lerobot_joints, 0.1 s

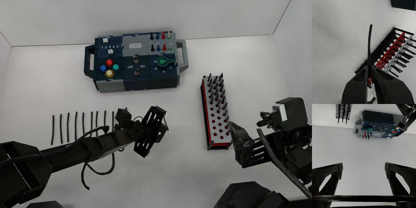R joints 31 -72 46 -17 63 20, 168 -247 385, 79 22 -57, -23 97 6, 71. L joints -52 14 36 -73 1 -31, 271 -78 123, 38 -53 -76, 63 -46 63, 3. Camera -31 -39 931, 43 -2 -90, -9 -100 -2
{"right_j1.pos": 31.2, "right_j2.pos": -72.4, "right_j3.pos": 46.5, "right_j4.pos": -16.7, "right_j5.pos": 63.1, "right_j6.pos": 20.5, "right_grip.pos": 100, "left_j1.pos": -52.5, "left_j2.pos": 13.5, "left_j3.pos": 36.0, "left_j4.pos": -73.1, "left_j5.pos": 0.6, "left_j6.pos": -31.5, "left_grip.pos": 4}

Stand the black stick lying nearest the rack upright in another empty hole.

{"right_j1.pos": 31.2, "right_j2.pos": -72.4, "right_j3.pos": 46.5, "right_j4.pos": -16.7, "right_j5.pos": 63.1, "right_j6.pos": 20.5, "right_grip.pos": 100, "left_j1.pos": -50.8, "left_j2.pos": 14.4, "left_j3.pos": 29.4, "left_j4.pos": -62.7, "left_j5.pos": 9.7, "left_j6.pos": -50.4, "left_grip.pos": 0}
